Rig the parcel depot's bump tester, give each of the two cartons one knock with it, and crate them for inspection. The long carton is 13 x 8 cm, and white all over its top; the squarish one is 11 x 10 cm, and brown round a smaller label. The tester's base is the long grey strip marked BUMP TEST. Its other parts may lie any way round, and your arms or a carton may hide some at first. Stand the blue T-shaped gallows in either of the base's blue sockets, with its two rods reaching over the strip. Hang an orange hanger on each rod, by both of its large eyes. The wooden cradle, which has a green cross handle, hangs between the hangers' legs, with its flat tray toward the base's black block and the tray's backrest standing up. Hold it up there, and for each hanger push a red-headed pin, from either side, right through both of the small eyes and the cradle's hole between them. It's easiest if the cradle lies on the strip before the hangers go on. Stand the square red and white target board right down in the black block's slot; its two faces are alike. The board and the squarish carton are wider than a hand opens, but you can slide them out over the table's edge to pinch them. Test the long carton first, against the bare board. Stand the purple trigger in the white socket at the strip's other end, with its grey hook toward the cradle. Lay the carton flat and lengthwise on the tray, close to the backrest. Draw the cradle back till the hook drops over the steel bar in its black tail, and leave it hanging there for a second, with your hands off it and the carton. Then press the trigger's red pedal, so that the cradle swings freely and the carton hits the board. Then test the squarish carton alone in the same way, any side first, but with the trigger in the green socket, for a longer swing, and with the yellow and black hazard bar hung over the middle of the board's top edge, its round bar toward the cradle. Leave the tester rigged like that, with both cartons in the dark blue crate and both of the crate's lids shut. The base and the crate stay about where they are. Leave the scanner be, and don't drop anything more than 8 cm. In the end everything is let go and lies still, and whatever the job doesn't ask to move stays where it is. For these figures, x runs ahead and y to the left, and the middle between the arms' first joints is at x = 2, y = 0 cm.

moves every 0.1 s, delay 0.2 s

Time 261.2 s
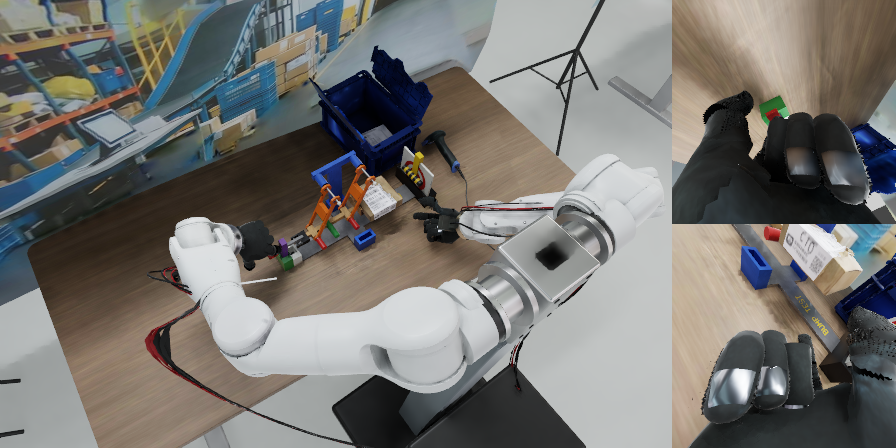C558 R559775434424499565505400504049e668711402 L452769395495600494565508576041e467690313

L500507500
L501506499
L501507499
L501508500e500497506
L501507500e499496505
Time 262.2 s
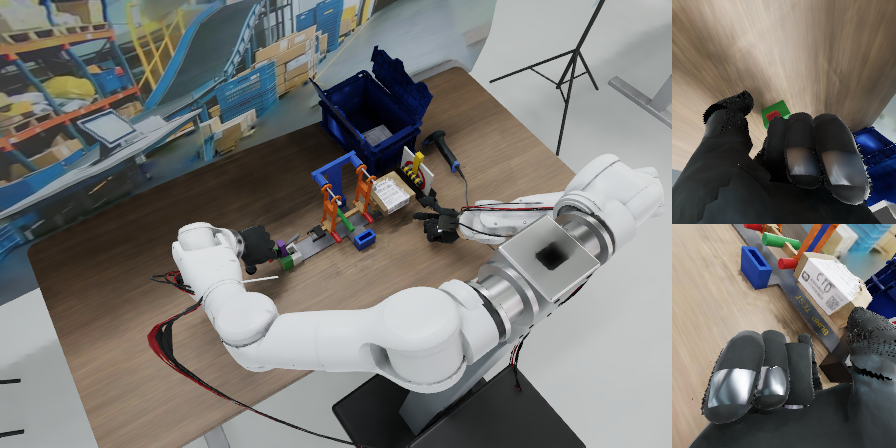C558 R559775434424499565505400504049e668711402 L452774395495600494565508575041e467690316

L500488500499500501500
L500478500
L499471502
L499471501
L499471501
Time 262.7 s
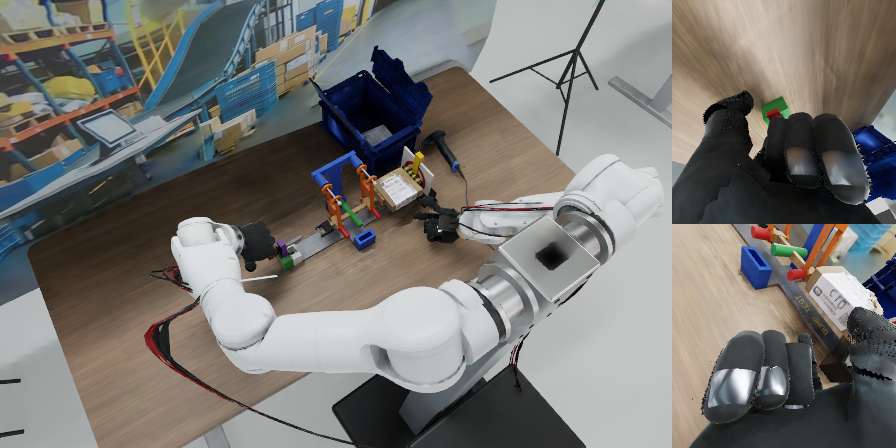C558 R559775434424499565505400504049e668711402 L452770395494600492565509575041e467689315

L499472500
L498483501
L498493501e498492500
Le498493501
L498500498
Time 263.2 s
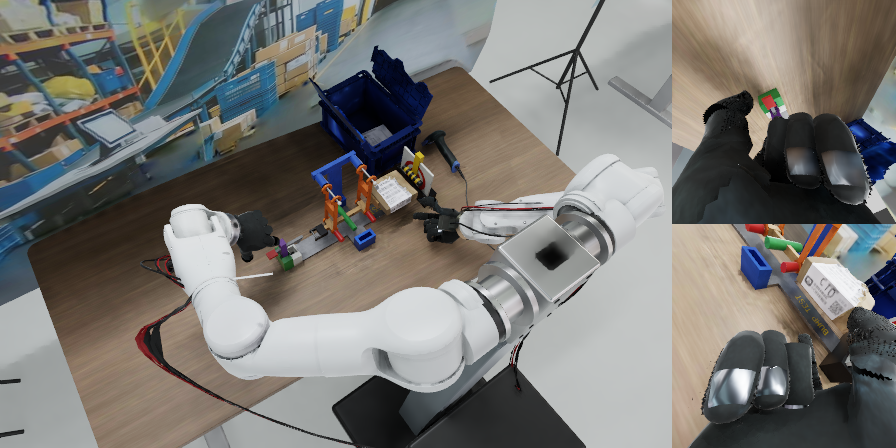C558 R559775434424499565505400504049e668711402 L452758395495600493565509575041e465684311

L499499499
L499499499
hold
hold
hold
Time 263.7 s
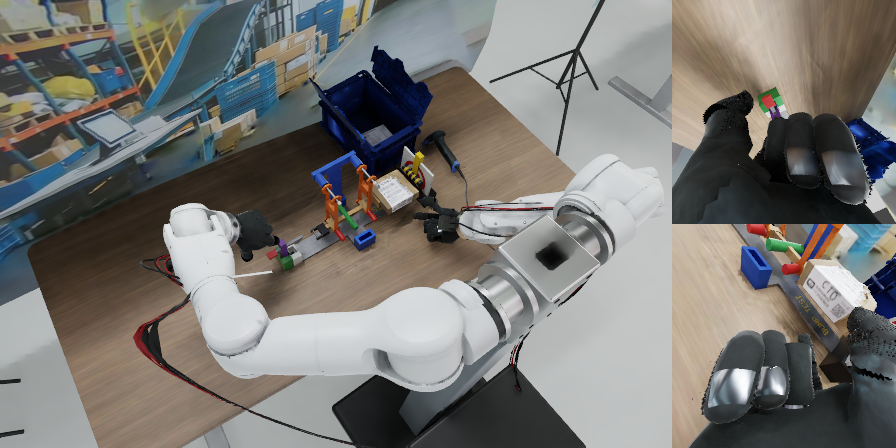C558 R559775434424499565505400504049e668711402 L452757395494600493565509575041e464682311

hold
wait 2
R500498498501496499500
R500496497501492498500
R500493495502488496500
R500491494503484495500
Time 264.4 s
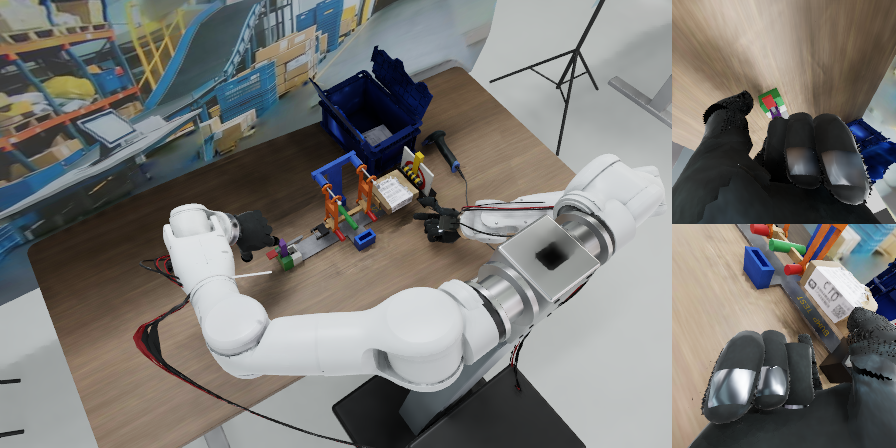C558 R559775433421500562504400504049e668710403 L452758395494600493565509575041e464682311

R496492497502487497500
R493495502502492498500
R489498504501496499500
R488500506
R493500504
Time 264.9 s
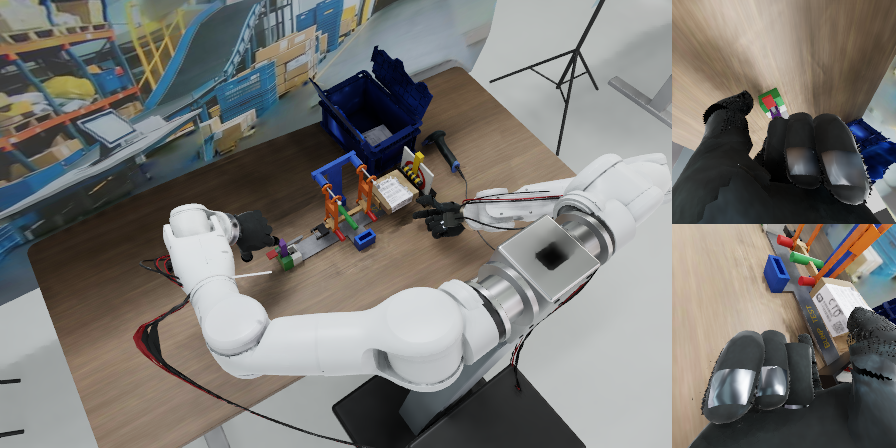C558 R558772432411503545497400501049e670705407 L452758395494600493565509575041e464682311

R498500502
hold
hold
R490501506
R480501512500501498500
R477500513
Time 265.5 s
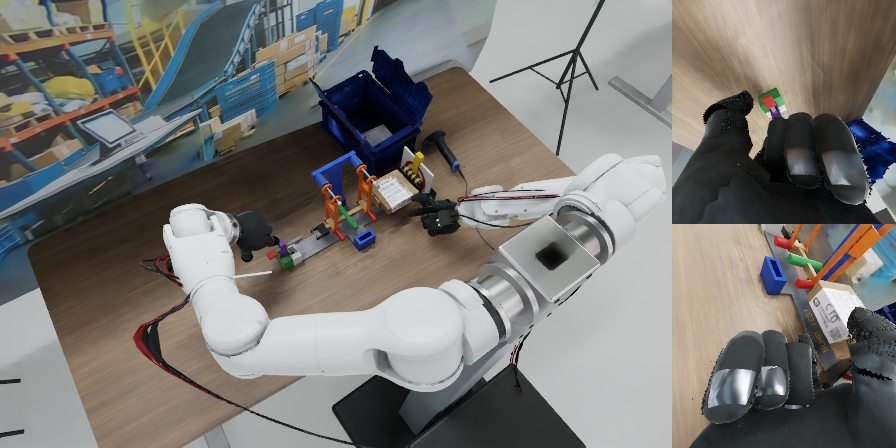C558 R555772433410503544497400501049e667707407 L452758395494600493565509575041e464682311

R480499512
R485500509
R488500507
R493500504500500500462
R498500501500500500462
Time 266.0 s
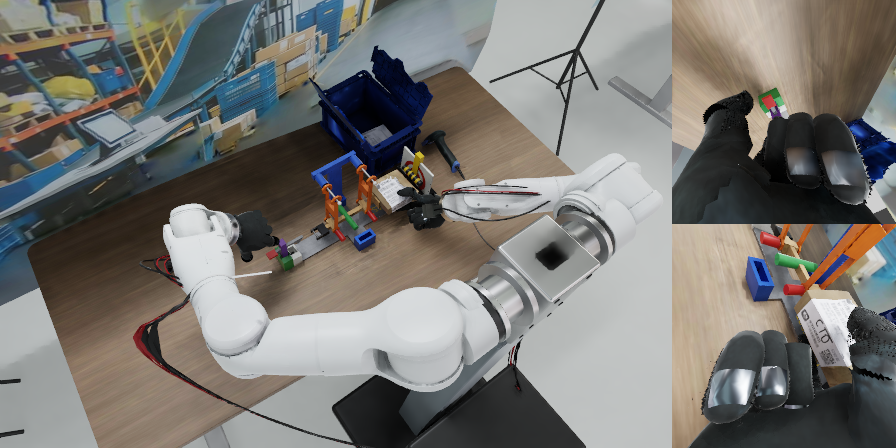C558 R545772438411504545495400501049e660713408 L452758395494600493565509575041e464682311

R500500499500500500490
R500500499500500500494
R500500500500500500494
R500500500500500500494
R500488500500500500504
